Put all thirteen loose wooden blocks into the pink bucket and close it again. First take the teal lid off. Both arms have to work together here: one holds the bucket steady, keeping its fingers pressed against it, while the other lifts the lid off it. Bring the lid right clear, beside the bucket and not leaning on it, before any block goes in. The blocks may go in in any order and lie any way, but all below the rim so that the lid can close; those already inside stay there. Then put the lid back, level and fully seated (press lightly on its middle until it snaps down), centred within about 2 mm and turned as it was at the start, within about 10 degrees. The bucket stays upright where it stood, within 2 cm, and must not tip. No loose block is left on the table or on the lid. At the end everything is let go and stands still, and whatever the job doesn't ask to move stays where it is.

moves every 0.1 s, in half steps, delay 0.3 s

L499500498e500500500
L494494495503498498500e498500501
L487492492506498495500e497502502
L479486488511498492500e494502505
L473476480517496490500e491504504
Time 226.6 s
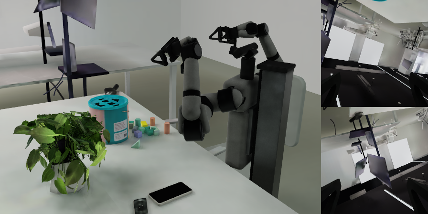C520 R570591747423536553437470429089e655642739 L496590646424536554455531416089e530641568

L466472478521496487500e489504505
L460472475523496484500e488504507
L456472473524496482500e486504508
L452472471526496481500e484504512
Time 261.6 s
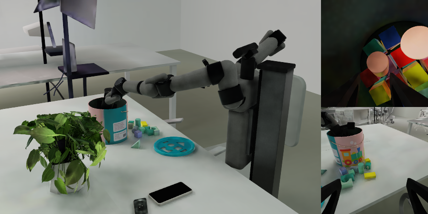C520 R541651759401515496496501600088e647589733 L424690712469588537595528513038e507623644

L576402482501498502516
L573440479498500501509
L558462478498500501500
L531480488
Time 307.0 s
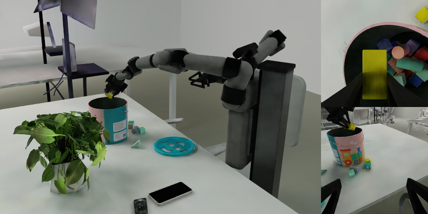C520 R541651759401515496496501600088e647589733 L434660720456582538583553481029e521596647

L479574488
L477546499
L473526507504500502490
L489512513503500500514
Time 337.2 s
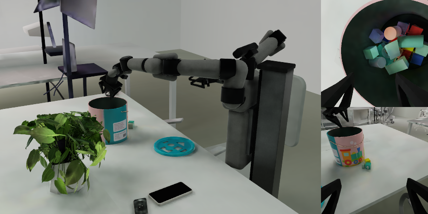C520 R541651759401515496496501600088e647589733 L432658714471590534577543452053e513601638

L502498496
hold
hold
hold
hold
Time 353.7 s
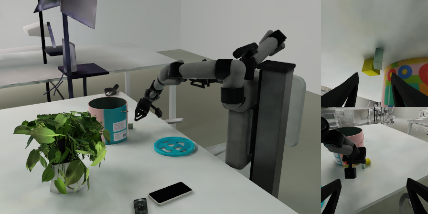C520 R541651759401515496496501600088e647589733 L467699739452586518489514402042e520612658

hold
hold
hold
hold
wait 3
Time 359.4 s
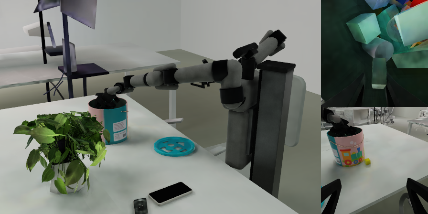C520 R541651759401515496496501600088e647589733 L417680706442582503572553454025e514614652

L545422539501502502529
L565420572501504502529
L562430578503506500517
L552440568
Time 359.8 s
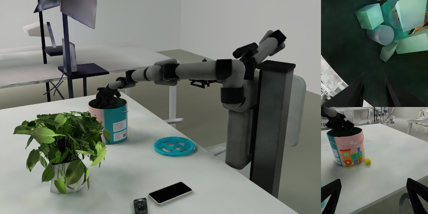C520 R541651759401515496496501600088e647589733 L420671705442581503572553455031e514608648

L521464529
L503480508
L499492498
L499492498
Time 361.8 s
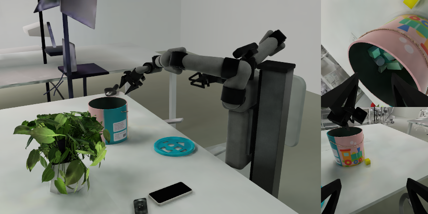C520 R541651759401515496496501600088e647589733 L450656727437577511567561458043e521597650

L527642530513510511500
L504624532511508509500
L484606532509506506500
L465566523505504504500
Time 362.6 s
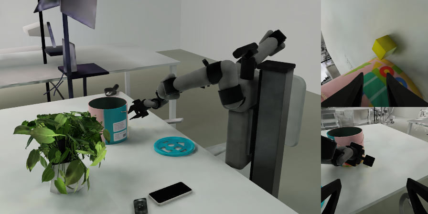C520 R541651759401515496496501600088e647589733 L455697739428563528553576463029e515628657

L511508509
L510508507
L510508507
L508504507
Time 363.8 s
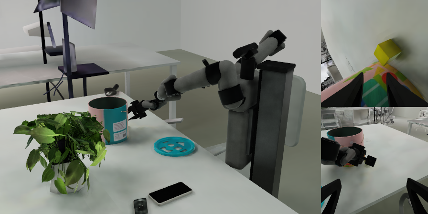C520 R541651759401515496496501600088e647589733 L453699741428563528553577464029e516630659

L489526513500502497470
L485530511500500497484
L483528507
L480518507
L479514505
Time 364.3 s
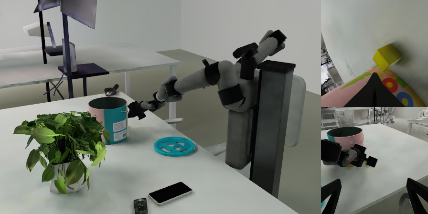C520 R541651759401515496496501600088e647589733 L452701742428563530552577463000e517631661

L480512503498498501500
L480514503
L492516503
L501518502
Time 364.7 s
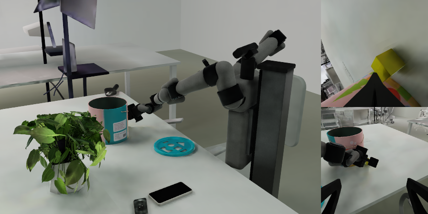C520 R541651759401515496496501600088e647589733 L448705743429564529553576463000e520634665

L492512489500496500500
L480512473
L497516475
L514522475
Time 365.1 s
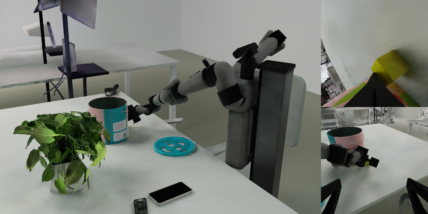C520 R541651759401515496496501600088e647589733 L445706744428563529552577463000e523636668

L531522482496494498500
L539520486498496497500
L545520490
L546520491498498494500
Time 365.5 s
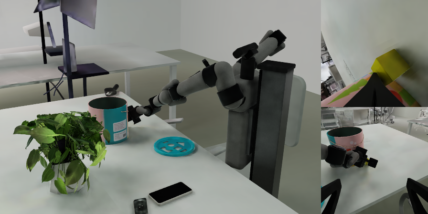C520 R541651759401515496496501600088e647589733 L445706742426561529551578464000e521636666

L546520491498498494500
L550520493498498494500
L545520494498500494500
L541520492498500494500
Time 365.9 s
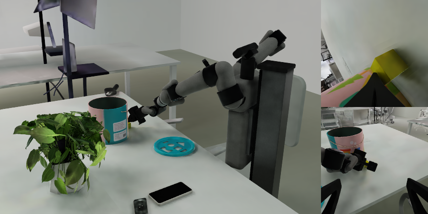C520 R541651759401515496496501600088e647589733 L453706741425560527550579465000e519636663

L526506488498498494500
L515494489498498494500
L502484489
L494474485498496501500
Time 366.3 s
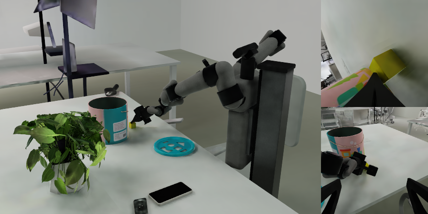C520 R541651759401515496496501600088e647589733 L459706742425560528551579465000e518636662

L501462477505488494500
L512458472514480482500
L510460476523472471540e467506455
L504468478528466464540e469524454
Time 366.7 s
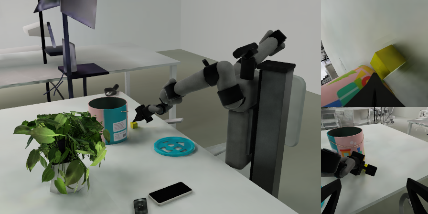C520 R541651759401515496496501600088e647589733 L462705740428564526555576466000e516634659

L504490475529464459540
L509506471527464458530
L506504478529464459516
L505500484531464458507
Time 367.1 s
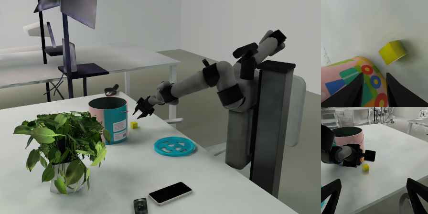C520 R541651759401515496496501600088e647589733 L465696738439575527576565492036e511635652

L515504494529466459500
L524506505526470461500e522596504
L527514513527474458500e540604521
L526522516528474457500
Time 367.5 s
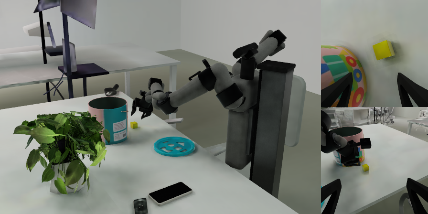C520 R541651759401515496496501600088e647589733 L467695735456584532589537526058e509646647

L514530512518482470500
L505528514509490486500
L501510512504496495500e513512515
L500504503e510510510
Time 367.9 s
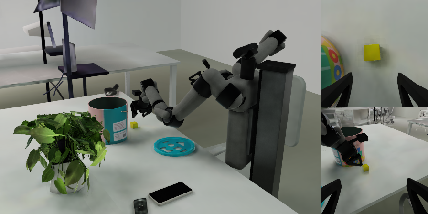C520 R541651759401515496496501600088e647589733 L469697737473587541588505548058e515662649

L503504498
L506502501
hold
hold
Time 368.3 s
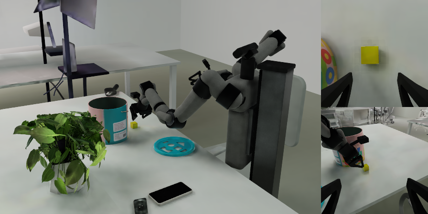C520 R541651759401515496496501600088e647589733 L469699738474587543586501551058e517664651

L485514513500498500500
L464528526502496503500
L461540528
L474542529
L487534519498500501500
L492522506499498498500e511498519
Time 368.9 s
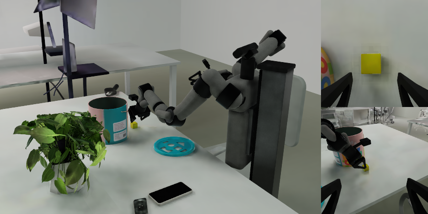C520 R541651759401515496496501600088e647589733 L465705741474586543585500553058e517662653

L491506504e509506513
L498506504
L503506500500500500465
L499502498498500501465
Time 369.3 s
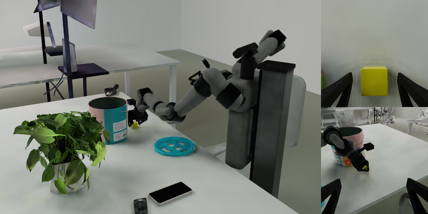C520 R541651759401515496496501600088e647589733 L463711744473587542585501553058e517658657

L498504497498500501478
L496500498498500501495
L494498499498500501495
L496500498500500500495
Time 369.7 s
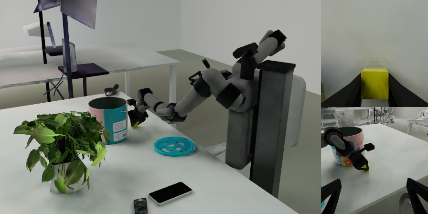C520 R541651759401515496496501600088e647589733 L463712745474586543585500553029e518659658

L496500498500500500505
hold
hold
hold
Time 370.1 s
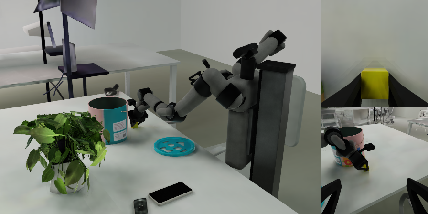C520 R541651759401515496496501600088e647589733 L463712745474587542585500553029e518659658

hold
L505470489500498500490
L510438480
L513394488502500506490
L517370500504502512490
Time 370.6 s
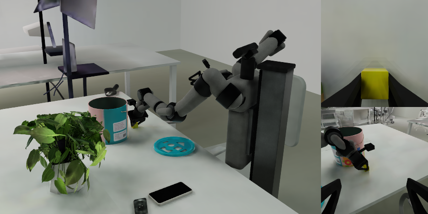C520 R541651759401515496496501600088e647589733 L463711744474587542585500553029e518659658

L510358503507508517490
L501352504510512520490
L466350488510512525490e468452484
L446352477510512525490e456434467
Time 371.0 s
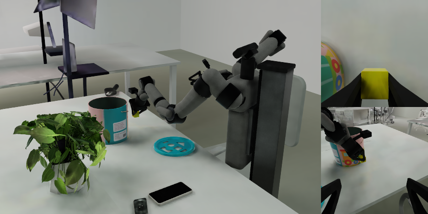C520 R541651759401515496496501600088e647589733 L466691742471585543585503552029e517659656

L410380452504504519490
L388404438501502512490
L370468437500500507490
L364524439
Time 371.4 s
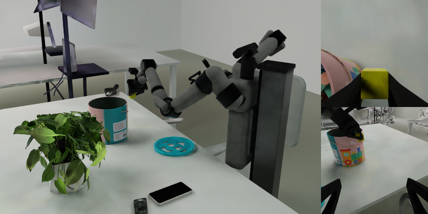C520 R541651759401515496496501600088e647589733 L459663740463577552589512545029e511649652

L392586470
L420612499499498498490e513484538
L467606522499502496490
L491584521
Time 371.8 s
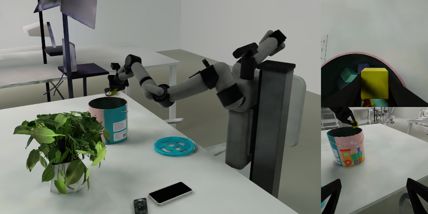C520 R541651759401515496496501600088e647589733 L433659729460575553588516545029e505634643

L495550514
L498542504
L498532497500498497514
L500516497500498497512
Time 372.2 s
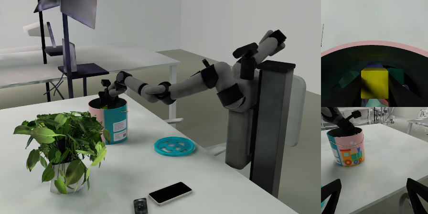C520 R541651759401515496496501600088e647589733 L424679729460576551588515545029e507633649

L497490500501500502509
L487478492501498504500
L495452486
L505428484500496500500
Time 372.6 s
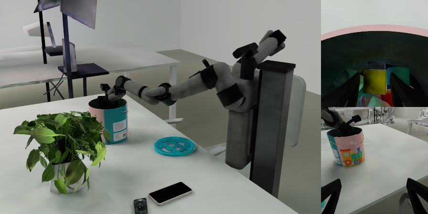C520 R541651759401515496496501600088e647589733 L423684728460576551588515546039e507634649

L528424464498498501500
L550436443497500500500
L564460418497498500515
L567482402496496498515
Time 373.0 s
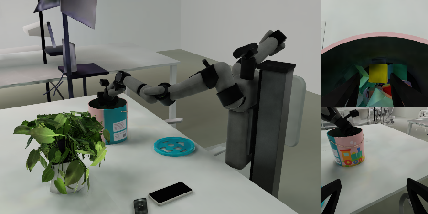C520 R541651759401515496496501600088e647589733 L424675725461576551587514547039e505634644

L562488418497498500508
L555482443497502502500
L534494472
L513504491
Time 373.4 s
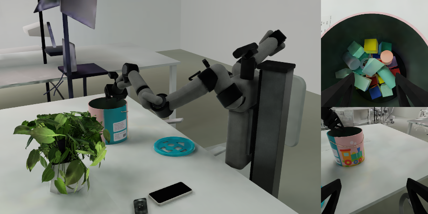C520 R541651759401515496496501600088e647589733 L438663712461576551587514546053e502640625

L499506496
L499504496
L499502496
hold
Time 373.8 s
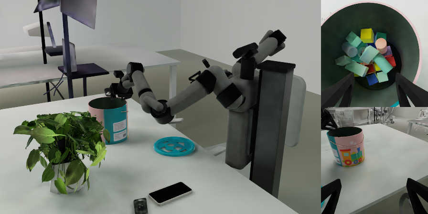C520 R541651759401515496496501600088e647589733 L444661707461576552588515545053e502644619

hold
hold
hold
L527500486
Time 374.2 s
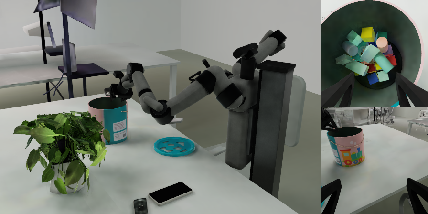C520 R541651759401515496496501600088e647589733 L444662707461576551588515545053e502644619

L554500473498500497500
L591508466486514498500
L611514466477528499500
L614520456468538504500
L603526447464540509500
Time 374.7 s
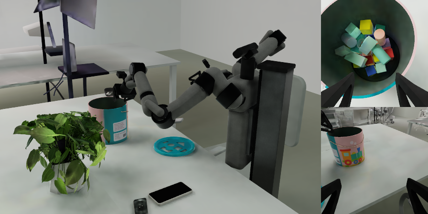C520 R541651759401515496496501600088e647589733 L451661702462578550588515544053e503647616

L602526453461546508475
L597526457461548508475e518364450
L588516458464546509486e525366467
L583508462466546508500
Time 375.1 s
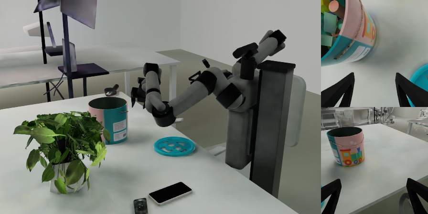C520 R541651759401515496496501600088e647589733 L475668694473588539596523514047e504638604

L586512469468548506500
L593520472466548505500
L598524471465548503500e530420528
L602526473465550503500e528424542
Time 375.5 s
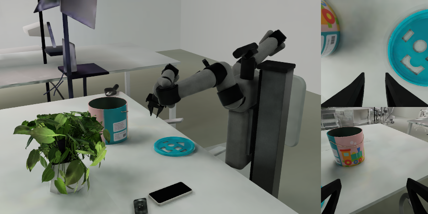C520 R541651759401515496496501600088e647589733 L494676685482596521594523475026e508615599

L592534473469548505500
L584546473470544507500
L571564475476534500500
L547568483484524499500e494506559
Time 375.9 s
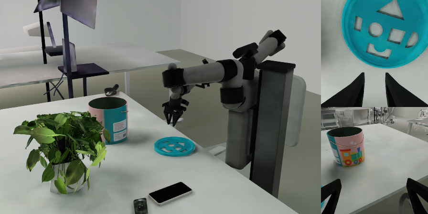C520 R541651759401515496496501600088e647589733 L514684676484599500580513441026e513603604

L513560491494512499500e495508538
L495550496
L488522507
L500512500
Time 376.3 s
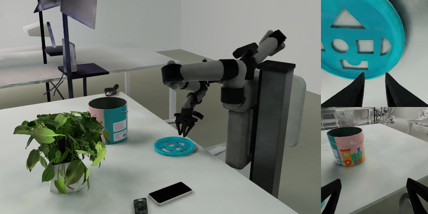C520 R541651759401515496496501600088e647589733 L527697671484598489566503425026e512603614

L504504502
L503502500
L501502502
hold
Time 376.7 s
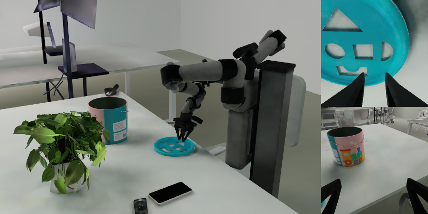C520 R541651759401515496496501600088e647589733 L525701671483598489566503425026e511604616

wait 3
L502522496
L502542493
L506556491
L501554494e490534524
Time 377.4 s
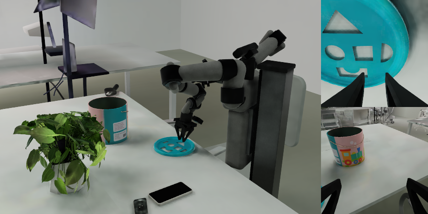C520 R541651759401515496496501600088e647589733 L526701671483598490565504424026e511605617

L499540498e495520524
L501528502
L502514503
L504508499
